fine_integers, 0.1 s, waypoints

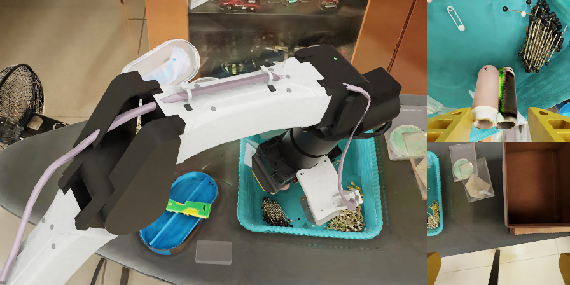R 275 -352 304, 47 1 -88, -1 -100 -1, 94. L 335 -19 65, 24 21 -95, -67 74 -1, 43. Camera -124 -1 709, 60 12 -79, 18 -98 0
27455,-35174,30446,-30377,164,-7672,9389,33532,-1882,6534,-10264,26422,1526,4255

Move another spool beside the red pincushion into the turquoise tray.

27467,-35177,30465,-30372,173,-7688,9400,33897,-2030,10035,-10215,26441,1348,4217
